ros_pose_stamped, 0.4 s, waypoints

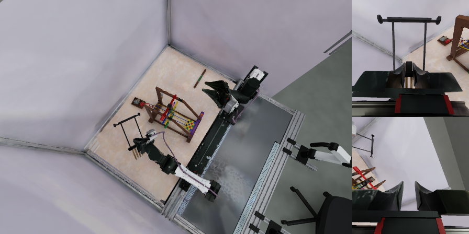R 193 -70 592, 84 49 21, 7 -49 87, 33. L 387 297 346, 97 -19 -14, -24 -80 -54, 18. Camera 128 300 1298, 15 -24 -96, -84 -54 1
right_pose: {position: {x: 0.1928, y: -0.0700, z: 0.5920}, orientation: {x: 0.433, y: 0.455, z: 0.748, w: 0.215}}
right_gripper: {position: 0.0330}
left_pose: {position: {x: 0.3872, y: 0.2975, z: 0.3455}, orientation: {x: -0.699, y: 0.287, z: -0.643, w: 0.126}}
left_gripper: {position: 0.0180}

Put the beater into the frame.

right_pose: {position: {x: 0.1890, y: -0.0768, z: 0.6170}, orientation: {x: 0.405, y: 0.451, z: 0.749, w: 0.268}}
right_gripper: {position: 0.0344}
left_pose: {position: {x: 0.3616, y: 0.2668, z: 0.4121}, orientation: {x: -0.615, y: 0.305, z: -0.713, w: 0.142}}
left_gripper: {position: 0.0000}
